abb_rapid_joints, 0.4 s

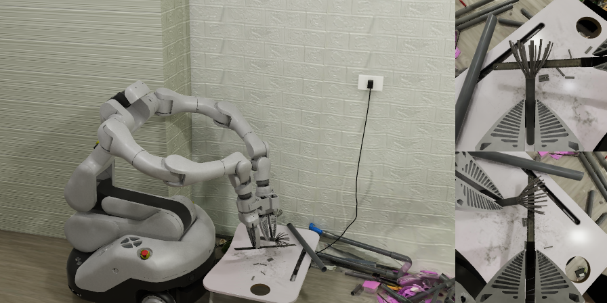R joints 20 -18 -77 -71 83 -78 -17, 564 -30 109, 17 10 -98, 72 -69 5, 16. L joints -28 35 101 -77 -85 54 0, 590 111 67, 21 -21 -95, -69 -73 1, 16. Camera 1166 -2169 1462, -30 87 -38, 95 32 0
T_ROB_R: MoveAbsJ [20.0,-18.5,-77.2,-70.5,83.2,-77.9,-16.7], vmax, fine, tool0;
T_ROB_R: g_MoveTo 16.0;
T_ROB_L: MoveAbsJ [-28.1,35.4,100.7,-76.7,-84.5,53.5,0.0], vmax, fine, tool0;
T_ROB_L: g_MoveTo 16.0;

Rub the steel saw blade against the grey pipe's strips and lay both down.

T_ROB_R: MoveAbsJ [13.6,-23.6,-72.5,-78.8,88.4,-73.5,-26.7], vmax, fine, tool0;
T_ROB_R: g_MoveTo 10.5;
T_ROB_L: MoveAbsJ [-28.4,40.8,97.7,-81.3,-93.8,57.2,8.7], vmax, fine, tool0;
T_ROB_L: g_MoveTo 0.0;
